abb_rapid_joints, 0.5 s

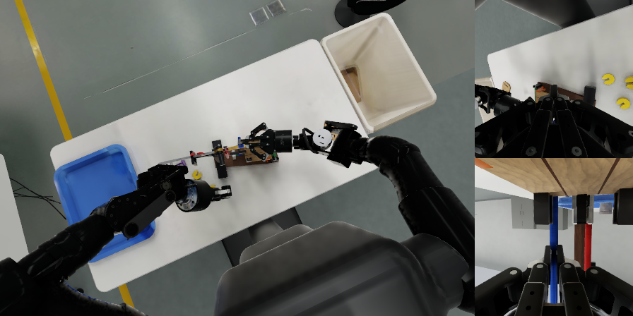R joints 43 -8 -25 37 88 45 -29, 371 -15 128, 34 91 -25, -93 35 1, 8. L joints -105 29 38 -106 8 -28 8, 224 88 237, -19 -48 -86, 10 86 -50, 0. Camera 235 51 926, 11 -4 -99, -33 -94 0
T_ROB_R: MoveAbsJ [43.2,-8.5,-24.7,37.4,87.5,45.0,-29.3], vmax, fine, tool0;
T_ROB_R: g_MoveTo 8.2;
T_ROB_L: MoveAbsJ [-105.4,28.7,37.6,-106.4,7.7,-28.3,8.1], vmax, fine, tool0;
T_ROB_L: g_MoveTo 0.0;

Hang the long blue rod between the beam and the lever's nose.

T_ROB_R: MoveAbsJ [43.8,-9.8,-23.9,40.2,90.3,40.1,-32.9], vmax, fine, tool0;
T_ROB_R: g_MoveTo 0.0;
